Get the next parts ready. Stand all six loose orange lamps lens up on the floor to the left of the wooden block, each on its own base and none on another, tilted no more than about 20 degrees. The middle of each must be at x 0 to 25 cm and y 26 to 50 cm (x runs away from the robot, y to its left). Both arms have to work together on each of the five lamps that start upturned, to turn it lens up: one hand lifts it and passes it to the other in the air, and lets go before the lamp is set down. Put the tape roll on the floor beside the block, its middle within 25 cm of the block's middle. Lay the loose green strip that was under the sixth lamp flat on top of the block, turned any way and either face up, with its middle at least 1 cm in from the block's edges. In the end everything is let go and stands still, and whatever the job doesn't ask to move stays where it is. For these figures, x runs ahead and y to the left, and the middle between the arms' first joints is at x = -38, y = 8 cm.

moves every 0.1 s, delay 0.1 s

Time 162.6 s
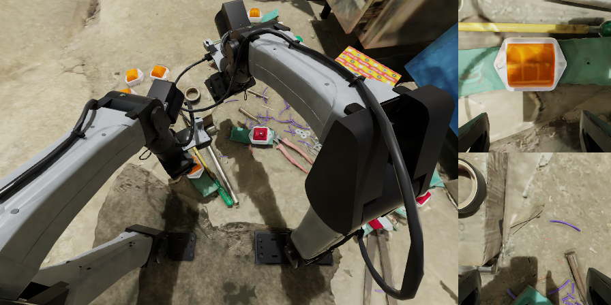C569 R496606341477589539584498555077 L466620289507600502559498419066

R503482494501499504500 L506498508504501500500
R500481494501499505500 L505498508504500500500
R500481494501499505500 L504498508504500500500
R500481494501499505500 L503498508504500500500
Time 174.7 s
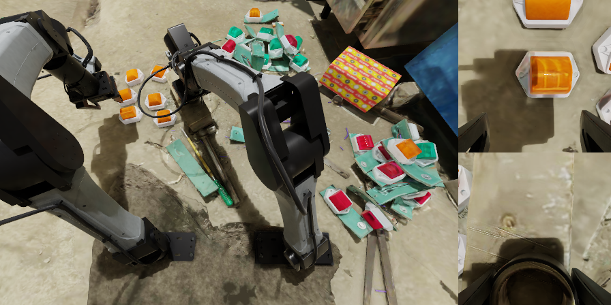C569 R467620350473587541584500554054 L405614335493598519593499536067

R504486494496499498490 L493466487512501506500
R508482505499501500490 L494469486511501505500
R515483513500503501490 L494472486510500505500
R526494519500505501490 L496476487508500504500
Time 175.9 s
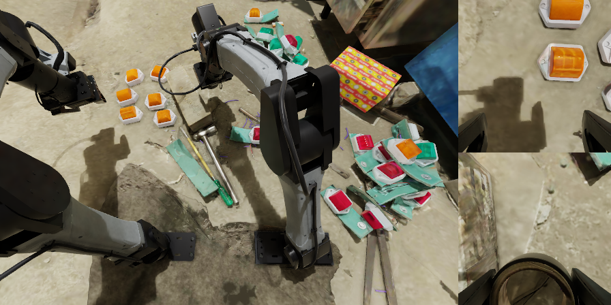C569 R484617362479587545591500541054 L401604327488594531592499540069

R531518522500506501490 L501489498503502502500
R529518520501505501490 L501489498503502503500
R526516518501505501490 L501489498503502503500
R524517515500504501490 L501489498503502503500
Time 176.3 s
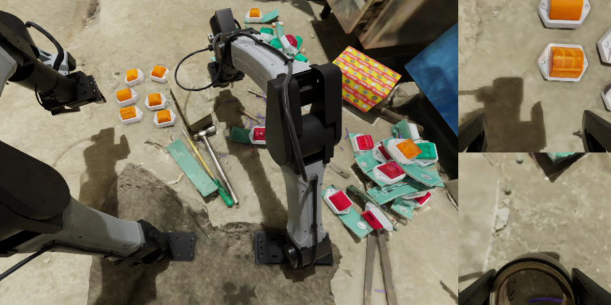C569 R493622369483587547594500534054 L401604327488594531592499539069

R520519510499503500490 L501489498503502503500
R516519507498502500490 L501489498503502503500
R514516505 L501489498503501502500
R512514504498501500490 L501490499503501502500
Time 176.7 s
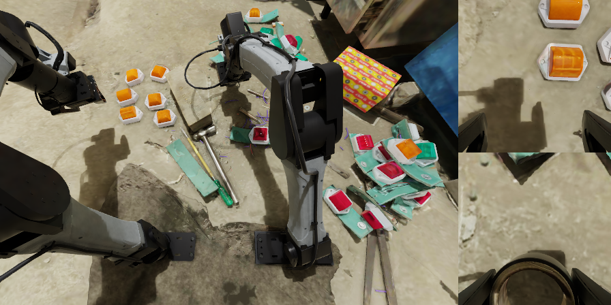C569 R499626372485586548596500529054 L401603327487594532592499539069

R510512502 L500494500
R509513501
R508513500498500500490
R508515499
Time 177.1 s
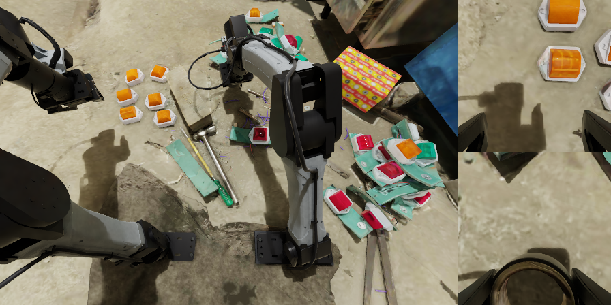C569 R501628373486587548596500528054 L401601327486593534592500538069

R509519497496500499490
R508517496496500499490
R507514496496500499490
R506511496497500499490
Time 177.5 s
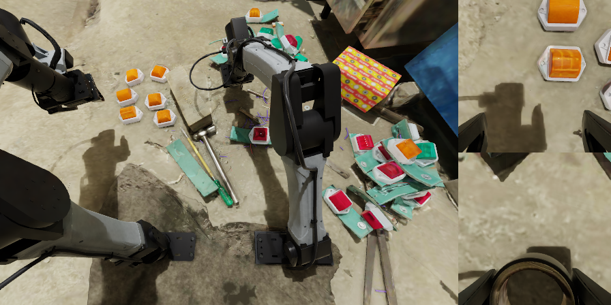C569 R502630374486587548596500527054 L402601327486593534592500538069

R506509496
R506509496
R505509496
R505509496
R506509496
R505509496
R505509496
R505509496
R505509496
R505509496
R505509496
R505509496
R505509496
R505508496
R503506497
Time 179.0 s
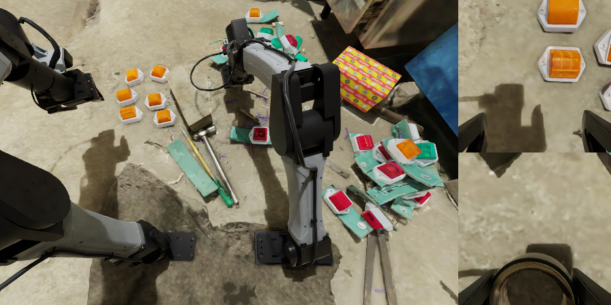C569 R503631374487587547596500527054 L401601327486593534592500538069

R501503498
R500501498
R499501498
R499501498
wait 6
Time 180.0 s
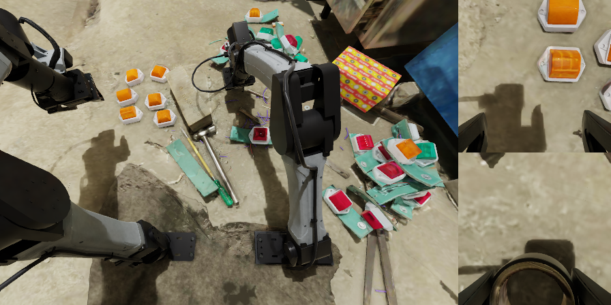C569 R504632373487588546596500527054 L402601327486593534592500538069

hold
R499501503501500501490 L504502498499496500500
R498502506503500502490 L507504495499492500500
R498509505 L515506493498490500500
R499515503501500501490 L521505492498489500500
R499516501 L528505492499490501500
R499515500499500500490 L530507491498490501500
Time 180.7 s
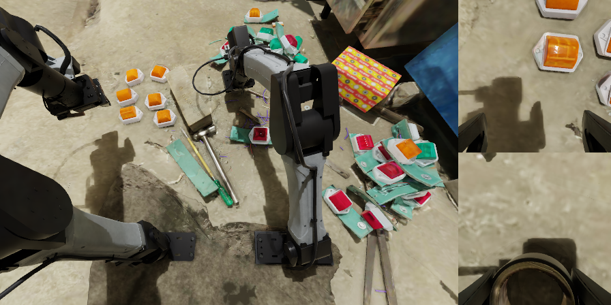C569 R504635373487588546596500527054 L407604324486594530590499544069

R500510500 L532509488498489501500
R499505502 L532510488498489501500
R499503502501500501525 L534512486497489501500
R499503502501500501525 L534512486497489501500
